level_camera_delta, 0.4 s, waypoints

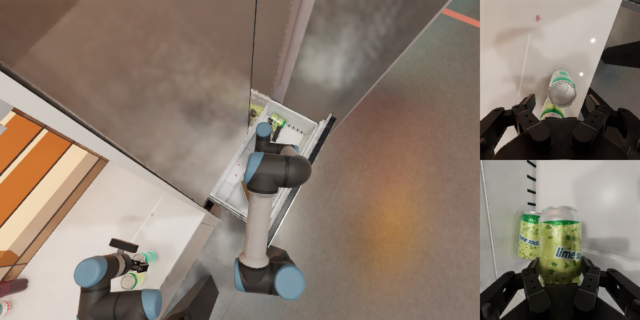R 162 1321 609, 18 89 41, -37 45 -81, 63. L -418 1002 -103, 1 100 -1, 96 -2 -26, 85. Camera 1432, 0 95 30, 100 0 0

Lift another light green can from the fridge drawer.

R455442374465534540485 L500500500500500500501
